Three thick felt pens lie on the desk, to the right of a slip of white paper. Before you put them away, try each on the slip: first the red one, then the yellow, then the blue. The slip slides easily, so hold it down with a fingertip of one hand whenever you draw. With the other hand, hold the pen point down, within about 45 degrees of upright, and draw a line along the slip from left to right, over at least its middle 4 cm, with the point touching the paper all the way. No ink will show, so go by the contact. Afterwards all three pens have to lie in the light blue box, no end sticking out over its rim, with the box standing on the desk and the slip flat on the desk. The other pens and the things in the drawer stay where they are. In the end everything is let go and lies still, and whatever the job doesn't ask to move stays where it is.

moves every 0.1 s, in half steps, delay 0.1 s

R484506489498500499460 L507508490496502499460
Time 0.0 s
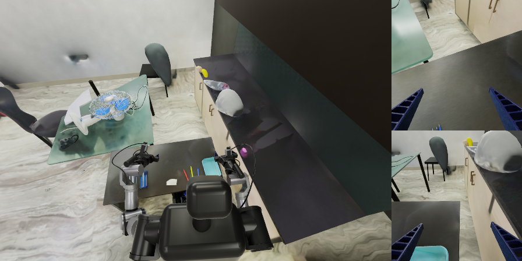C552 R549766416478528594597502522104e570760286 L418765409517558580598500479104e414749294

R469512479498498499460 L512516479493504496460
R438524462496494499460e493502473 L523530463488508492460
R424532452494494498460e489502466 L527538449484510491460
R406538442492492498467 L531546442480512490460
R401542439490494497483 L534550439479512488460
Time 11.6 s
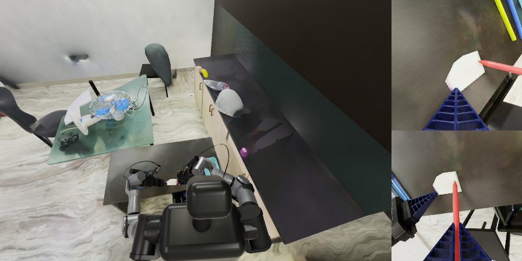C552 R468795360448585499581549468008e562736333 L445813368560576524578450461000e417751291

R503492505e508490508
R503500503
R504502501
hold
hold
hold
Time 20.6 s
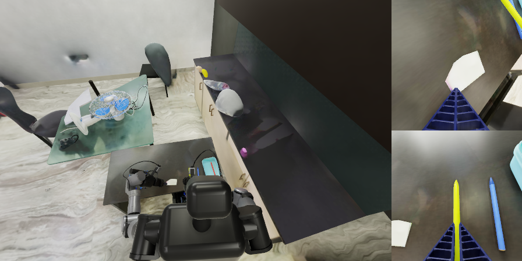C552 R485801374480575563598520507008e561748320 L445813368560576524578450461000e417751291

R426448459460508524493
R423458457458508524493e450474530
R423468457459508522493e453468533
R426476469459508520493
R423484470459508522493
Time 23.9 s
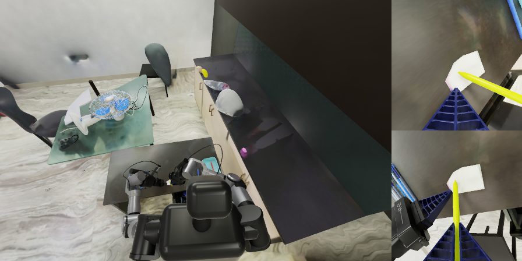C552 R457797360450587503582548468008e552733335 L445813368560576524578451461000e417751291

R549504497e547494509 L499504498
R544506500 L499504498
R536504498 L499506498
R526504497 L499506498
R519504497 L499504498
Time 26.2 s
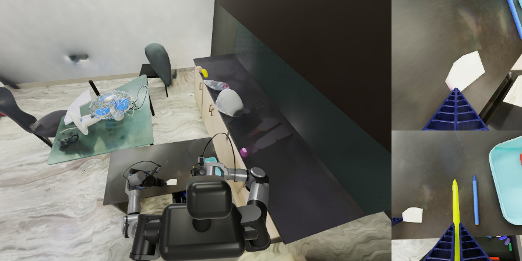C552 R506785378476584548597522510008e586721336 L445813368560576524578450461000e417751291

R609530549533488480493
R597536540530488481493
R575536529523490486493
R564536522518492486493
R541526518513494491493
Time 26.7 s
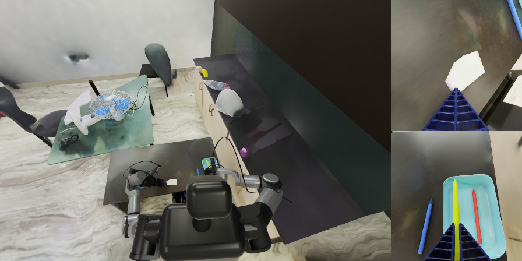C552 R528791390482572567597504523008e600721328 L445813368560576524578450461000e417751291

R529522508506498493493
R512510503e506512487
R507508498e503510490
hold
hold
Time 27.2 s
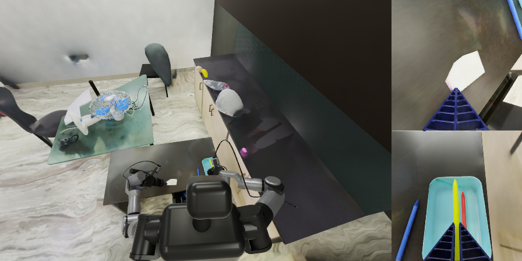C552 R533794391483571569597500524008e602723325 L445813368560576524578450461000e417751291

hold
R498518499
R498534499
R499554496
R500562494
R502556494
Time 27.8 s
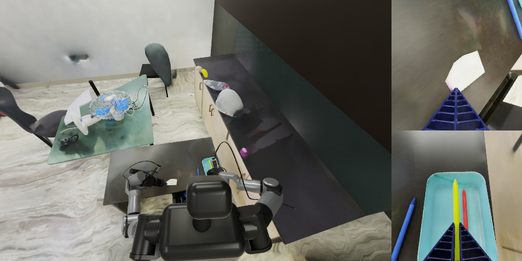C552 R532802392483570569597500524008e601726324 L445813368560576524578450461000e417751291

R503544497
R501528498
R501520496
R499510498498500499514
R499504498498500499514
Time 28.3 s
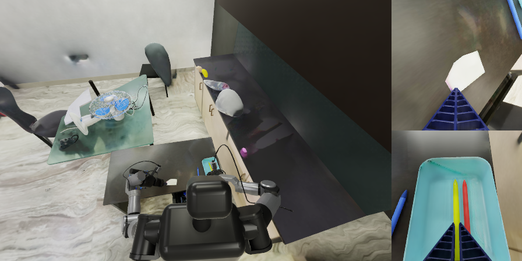C552 R532809391483571569597500523010e599730322 L445813368560576524578450461000e417751291

R498500499498500499511
hold
Re500506494
Re500506494
hold
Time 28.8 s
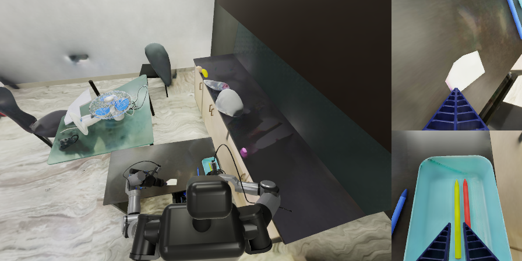C552 R532809391483571568597500524020e599730322 L445813368560576524578450461000e417751291

hold
hold
hold
hold
R499482498500500500506
R497462497500500500506
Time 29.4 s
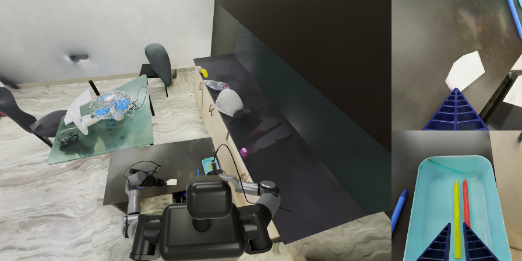C552 R532808391484572568597500523023e598731323 L445813368560576524578450461000e417751291

R479432492508504502500
R463412485516508502500
R423436462519510505500
R400466451523512507500
R402518441517510505500e405590467
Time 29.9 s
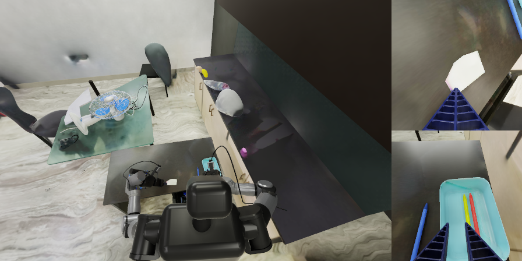C552 R520792385489560579599499514026e591736322 L445813368560576524578450461000e417751291

R422544451514510502500e411580454
R451558461508508500500
R462552473508506500500
R480540484506504500500
R485528487
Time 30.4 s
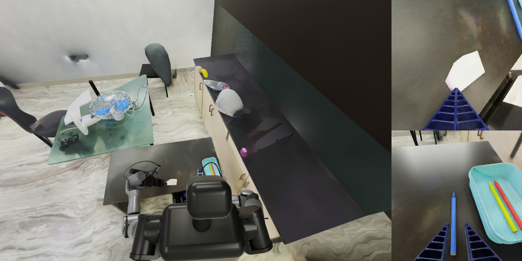C552 R506803377493552585600500508026e574750315 L445813368560576524578450461000e417751291

R497514497
R497504497
hold
hold
R498512506
R497524512
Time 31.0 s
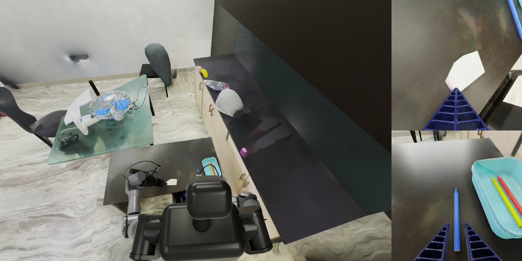C552 R505805377493552585600500508026e572751314 L445813368560576524578450461000e417751291

R498532514
R498534514
R499530510
R500524508
R499516504
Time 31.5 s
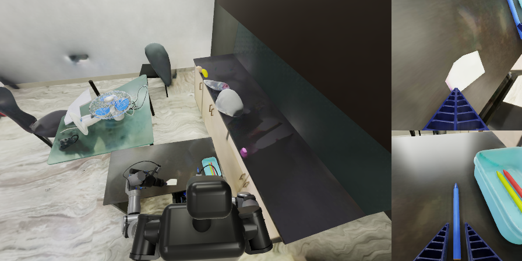C552 R505813380494552585600500508026e570751314 L445813368560576524578450461000e417751291

R500510500
R496504499500500500474
R496502499500500500474
R498502499500500500487
R500502500500500500493
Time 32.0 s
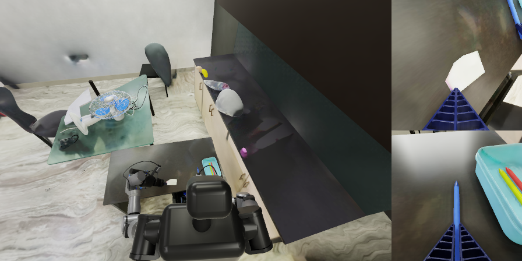C552 R505814380494552585600500508008e570751314 L445813368560576524578450461000e417751291

R501500498500500500493
R501500498500500500493
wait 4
R496484499492502506493
R495468496483502510493
R474440490470502519493
R452424485462504525493
R418418473458504530493
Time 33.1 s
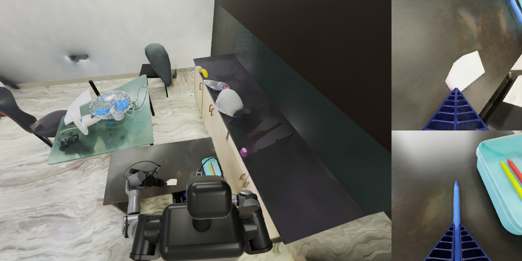C552 R501806376489569572599512504008e569749317 L445813368560576524578450461000e417751291

R399426461454506531493
R380438454452504530493
R378450455453504528493
R381470456453506528493
R382480461450508530493
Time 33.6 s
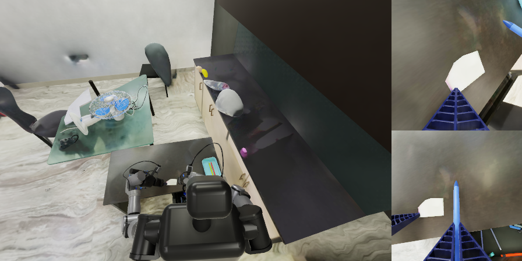C552 R472793362470588537593536490008e555745324 L445813368560576524578450461000e417751291

R401492476453506526493e447468525
R449496496475504514493e484468533 Le500500500
R494500513e505478526 Le500500500
R471502498485502508493
R469500498485502510493e491480518 Le500500500
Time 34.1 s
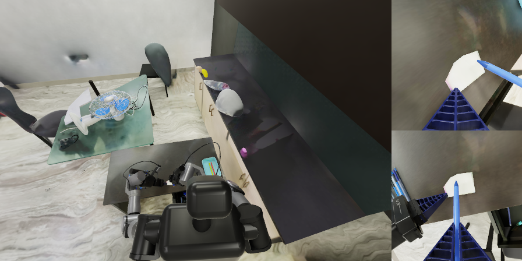C552 R457793358459590515587544477008e546740328 L445813368560576524578450461000e417751291

R474500505483502510493e494476521
R489502509491500504493e500478521 Le500500500
R482502512487504509493
R483502508487502509493
R490504512488502507493e501478519
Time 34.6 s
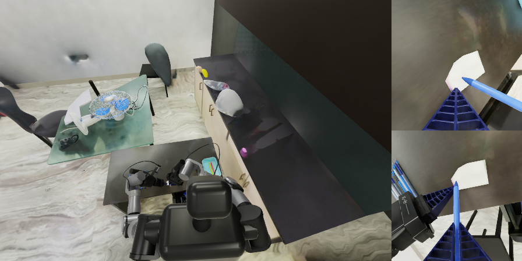C552 R452794358452588504583546470008e545736331 L445813368560576524578450461000e417751291

R493498509495500505493e503480518
R503500511
hold
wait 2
R501508502 L499504498
R503516503 L499506498
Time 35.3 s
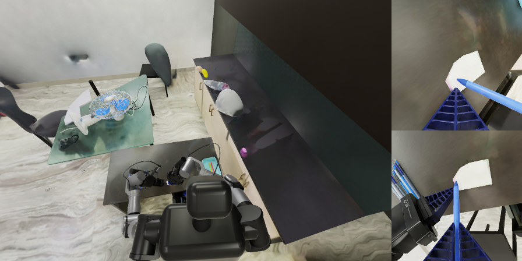C552 R451794359451587502582547469008e545734333 L445813368560576524578450461000e417751291

R501518502 L499506498
R499514502e506484514 L499504498
R506508500e515482519 L499504498
R521506506 L499504498
R534504505 L499504498
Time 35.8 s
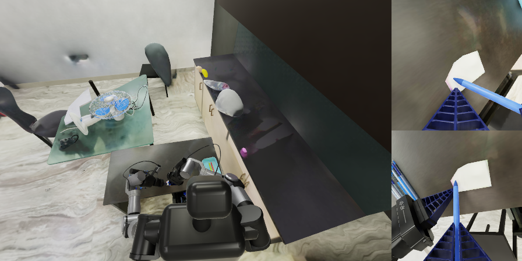C552 R452796359450587502582548469008e548733335 L445813368560576524578451461000e417751291

R543504504 L499506498
R547504503 L499506498
R551504502e552494508 L499504498
R545504502e547492509 L499504498
R539504503 L499504498
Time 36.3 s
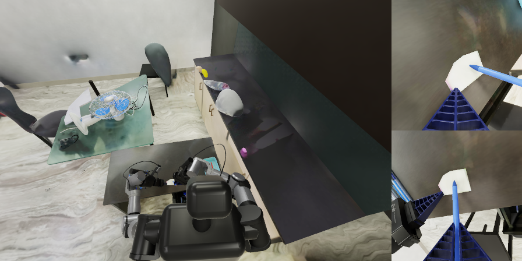C552 R463797360450587502582548469008e558733336 L445813368560576524578451461000e417751291

R527504501 L499504498
R519504499 L499506498
R513494499 L499502498
R510484501 L498500499
R506484502
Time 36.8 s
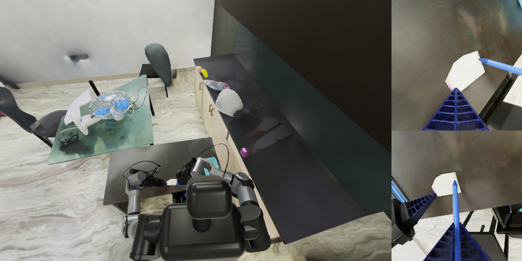C552 R468796359451587501583547469008e562733336 L445813368560576524578450461000e417751291

R501490504
R499496502
R499498504
R499498504
hold
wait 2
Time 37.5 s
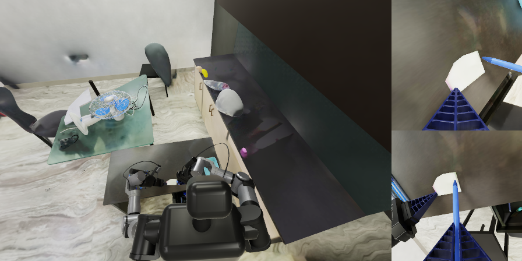C552 R468795360451587502582547469008e564731337 L445813368560576524578450461000e417751291

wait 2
R508488502508498494493 L498492499
R517476505515494490493 L498484499
R542464514525486484493 L496468499
R564458524533484478493 L493454502
R587460539539482473493 L489446503
R602466545541480474493 L484444500
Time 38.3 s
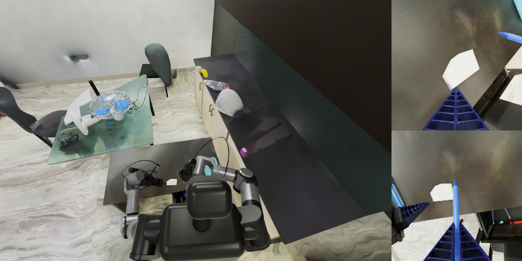C552 R480786366464591519591539488008e570725340 L443806366560577522578450462000e414750290

R613482555541482474493 L480450498
R611492554538482475493 L480456498e465480490
R614506553534482476493e571494478 L482464497e465478490
R614516553531484478493e571502470 L482472497
R605526546529488479493 L492480500
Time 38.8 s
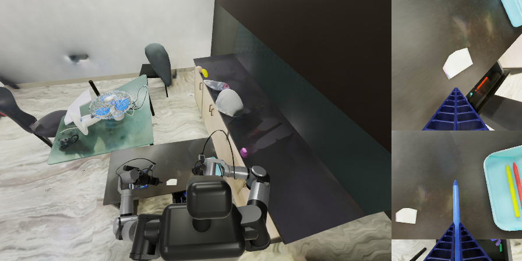C552 R510784382478586545598518513008e586719338 L438798365560577523578450462000e408746288

R592528542526488480493 L493484502
R573532529521490485493 L499488502e483488495
R560530523518492488493 L501490502e481486495
R539524511511492491493 L501494502
R527518508506496493493 L503494505
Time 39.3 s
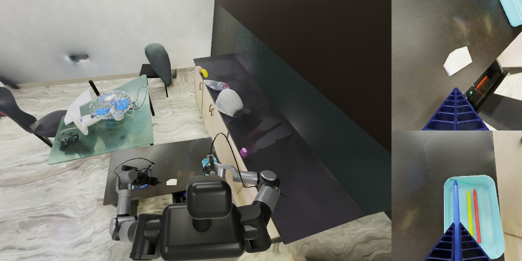C552 R527790391484579560597501523008e597719332 L437796364560577523578451462000e406745287

R512510503 L502492507
R507506498 L503492505
R503504497 L501494504
R503504497 L501496504
R503504497 L501496504
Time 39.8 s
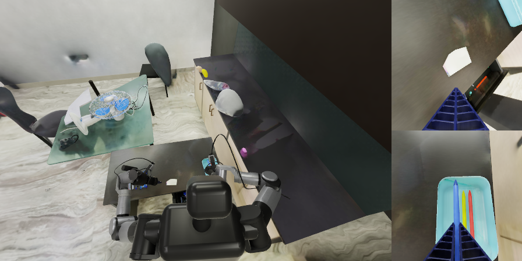C552 R528791391485578561597500524008e598719331 L437796364560577523578450462000e405744287

R502502499
hold
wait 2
R501518498
R499536498
R499554496
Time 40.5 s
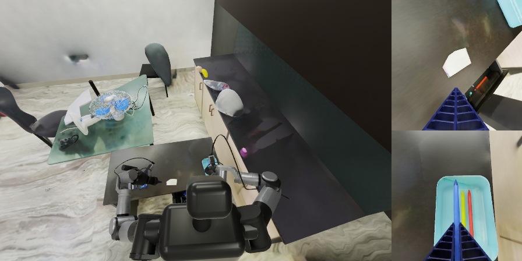C552 R528794391485578561597500524008e597721331 L437795365560576523578450461000e405744287

R499558498500502500493
R501554498
R499544498
R500528500
R500518500
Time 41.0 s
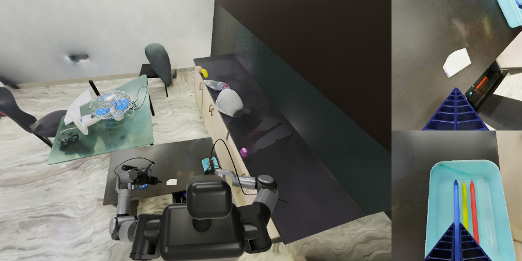C552 R528806391486578561597500523008e595726329 L437795365560576523578450461000e405744287

R498508501500500500514
R498502499500500500514
R498500499500500500511e500508494
hold
hold
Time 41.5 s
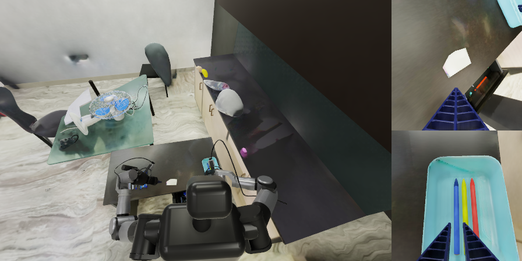C552 R528807390486578561597500523020e595727328 L437795365560576523578450461000e405744287

hold
hold
hold
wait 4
R500482500500500500506
R501464498500500500506
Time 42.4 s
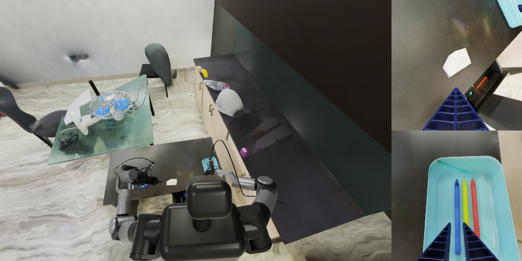C552 R528806390486578561597500523023e595727328 L437795365560576523578450461000e405744287

R499434496
R501418490
R499420487
R501432482
R502454484e514488494
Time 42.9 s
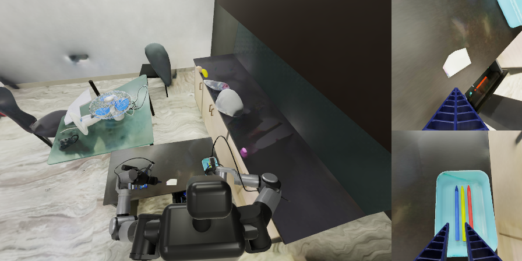C552 R529789387486578561597499523026e599721330 L437795365560576523578450461000e405744287

R501468490e510496493
R502488492
R501496496
hold
hold
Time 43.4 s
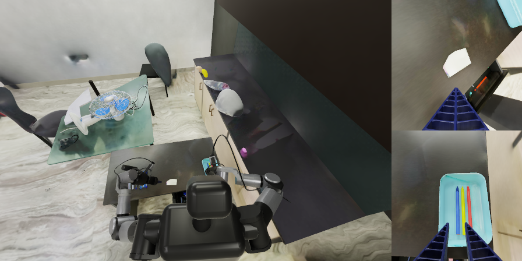C552 R529785386485578561597500523026e600720329 L437795365560576523578450461000e405744287

hold
hold
hold
hold
hold
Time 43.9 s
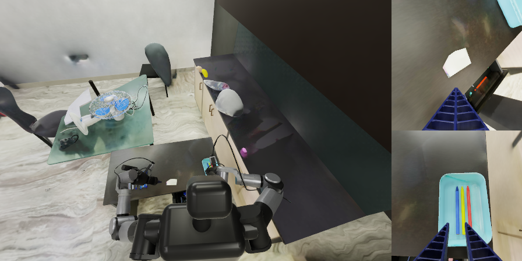C552 R529785386486578561597500523026e600720329 L437795365560576523578450461000e405744287

hold
hold
hold
hold
hold
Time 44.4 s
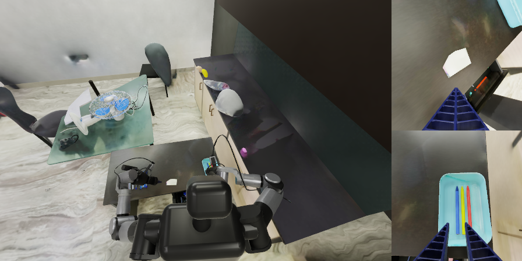C552 R529785386486578561597500523026e600719329 L437795365560576523578450461000e405744287

done
